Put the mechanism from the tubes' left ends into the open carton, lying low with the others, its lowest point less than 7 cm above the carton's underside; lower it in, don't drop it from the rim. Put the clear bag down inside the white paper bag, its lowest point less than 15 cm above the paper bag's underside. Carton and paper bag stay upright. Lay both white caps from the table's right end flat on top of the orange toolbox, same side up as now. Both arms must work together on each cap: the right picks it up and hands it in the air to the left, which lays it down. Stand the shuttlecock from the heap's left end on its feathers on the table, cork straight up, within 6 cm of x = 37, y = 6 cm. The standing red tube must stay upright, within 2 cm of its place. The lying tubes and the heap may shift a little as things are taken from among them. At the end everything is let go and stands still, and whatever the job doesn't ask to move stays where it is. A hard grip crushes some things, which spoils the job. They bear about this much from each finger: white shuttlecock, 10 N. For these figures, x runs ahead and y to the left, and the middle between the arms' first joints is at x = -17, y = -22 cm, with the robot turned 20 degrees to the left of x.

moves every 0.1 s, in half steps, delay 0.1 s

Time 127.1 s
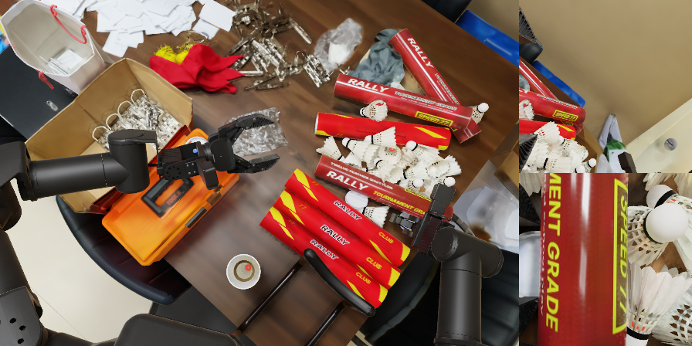C577 R609792277508597521592500462067e582689200 L513715320596510527516561423085e375681277

R492494472
R496494480
R500484488
R500472496
R502466498
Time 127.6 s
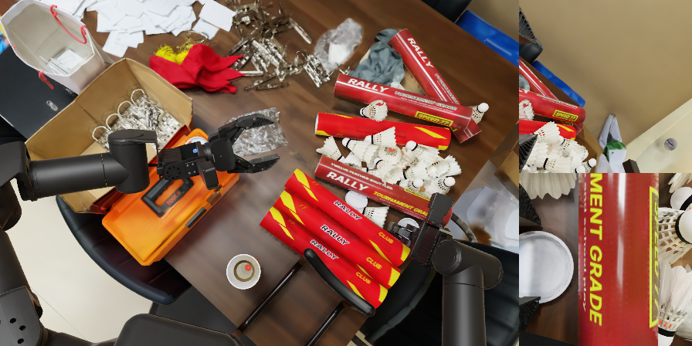C577 R607789272508598521592500462067e584688193 L513715320596510527516561423085e375681277

R502466498
R502466496
R502472498
R504472500
R502470502
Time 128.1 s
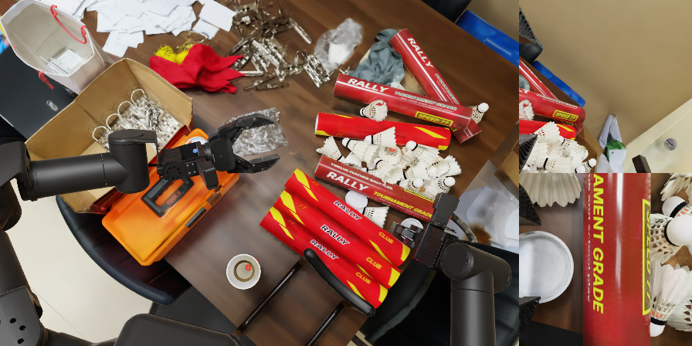C577 R606783271508598521593500462067e586685190 L513715320596510527516561423085e375681277

R504466502
R504464504
R506464504
R506468506
R504480506
